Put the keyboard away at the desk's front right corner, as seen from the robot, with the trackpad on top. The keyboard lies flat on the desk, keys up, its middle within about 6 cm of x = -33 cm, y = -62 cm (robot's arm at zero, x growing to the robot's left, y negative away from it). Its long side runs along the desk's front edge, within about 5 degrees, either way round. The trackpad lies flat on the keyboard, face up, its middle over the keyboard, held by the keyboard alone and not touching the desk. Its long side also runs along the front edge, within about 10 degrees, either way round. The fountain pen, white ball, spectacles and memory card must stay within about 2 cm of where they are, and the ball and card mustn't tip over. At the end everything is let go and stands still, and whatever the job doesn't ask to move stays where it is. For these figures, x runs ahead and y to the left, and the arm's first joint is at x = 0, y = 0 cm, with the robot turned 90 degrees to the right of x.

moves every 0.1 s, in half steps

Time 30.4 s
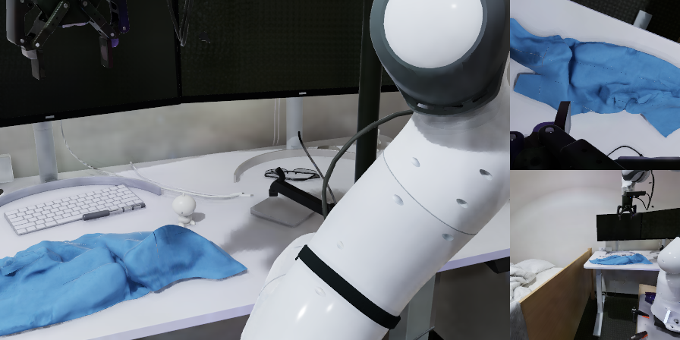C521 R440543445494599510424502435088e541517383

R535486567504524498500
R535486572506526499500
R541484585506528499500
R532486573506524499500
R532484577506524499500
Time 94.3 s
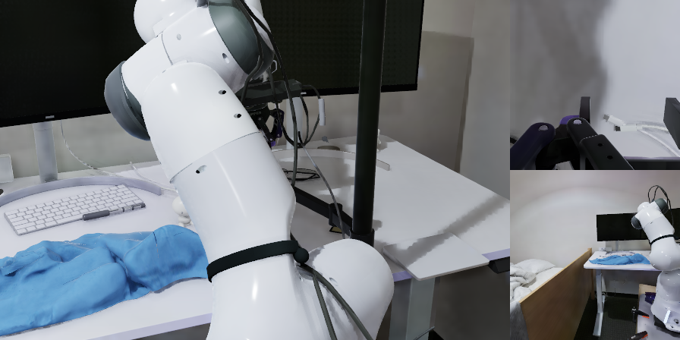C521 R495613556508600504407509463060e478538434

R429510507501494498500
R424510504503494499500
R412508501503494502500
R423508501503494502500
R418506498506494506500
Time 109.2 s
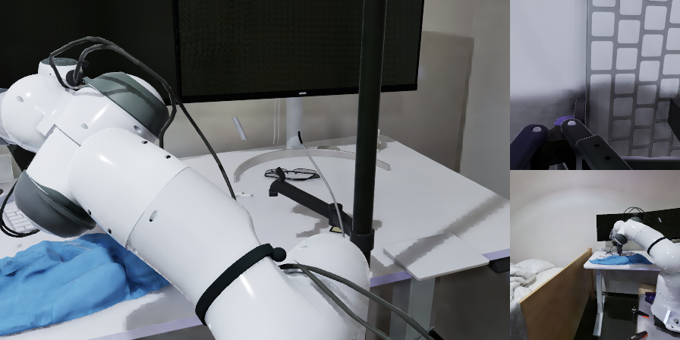C521 R394641547487598518445478580066e449562426

R484504518498510499500
R482504517498510499500
R482504517498512499500
R483504515498512499500
R483504515498512499500
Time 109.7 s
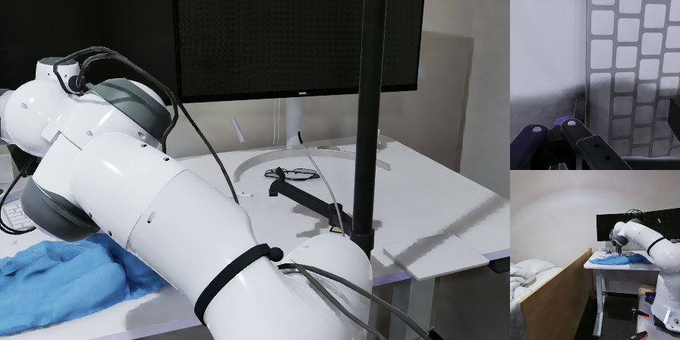C521 R392641550487597519448477582066e449565428

R485504516498510499500
R484504518499510497500
R484504521499510497500
R487504517499510497500
R491504514499508497500
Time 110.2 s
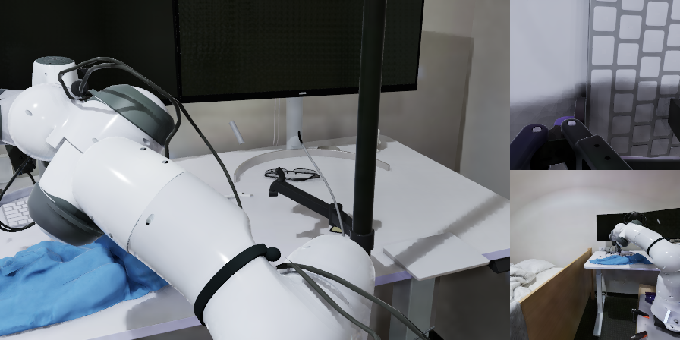C521 R391640552487597519451477584066e450568431

R494504510499506497500
R495504508
R495504508
R497504508
R497504508
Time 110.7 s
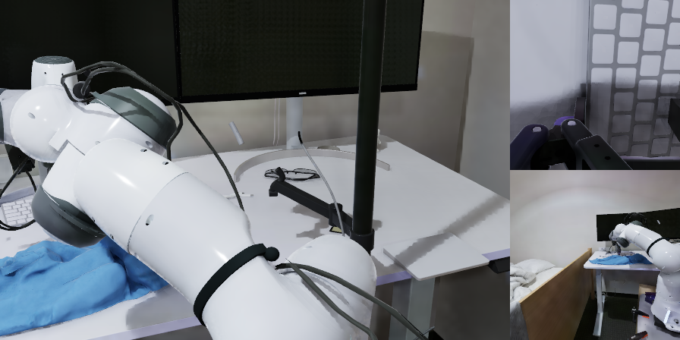C521 R390641552487597518453478585066e450569432

R498504506
R501504503
R502504501
R502504501
R502504501
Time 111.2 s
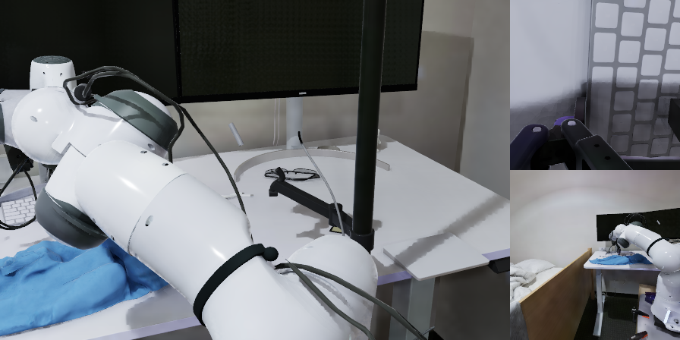C521 R390641553487597519453478585066e451570433

R504502500
R504504500
R504504500
R504502500
R504502500
R504502500
R503502502
R502502504
R501502506
R500502507
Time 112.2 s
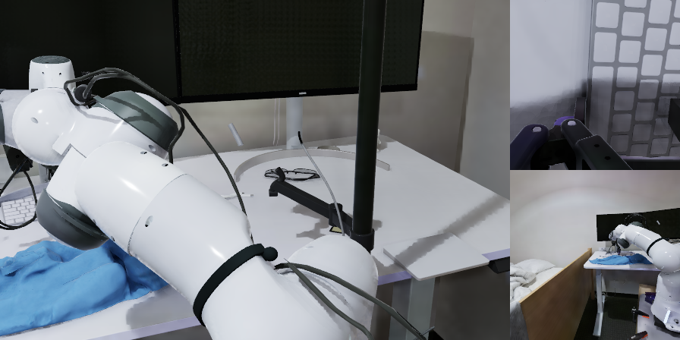C521 R389641553488598519453478586066e451570433

R499502509
R498502511
R497502512
R496500514
R496500514
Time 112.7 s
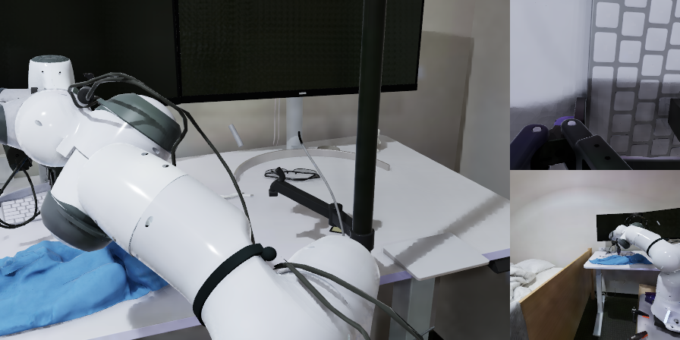C521 R389641553489598517453480586066e452572435

R496500514
R496500514
R496500514
R496500514
R496500514
R496500514
R496500514
R496500514
R496500514
R496500514
R496500514
R496500514
R492498516506502502500
R491498518510502504500
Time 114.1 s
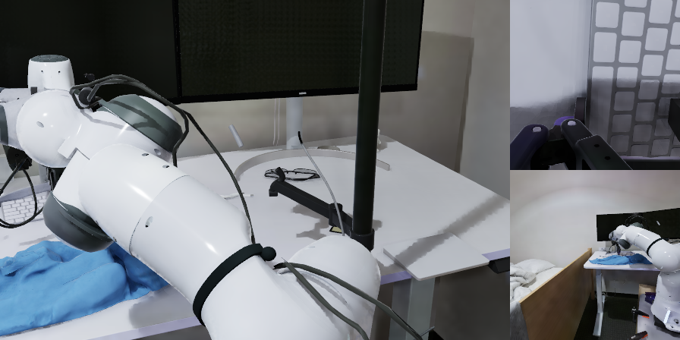C521 R389641553489598517453480586066e452572435

R491494518510502504500
R490492520510502504500
R490490520511502505500
R491486518511500505500
R491484518513500506500
R491480518513500506500
R491478518515500507500
R491476518515500507500
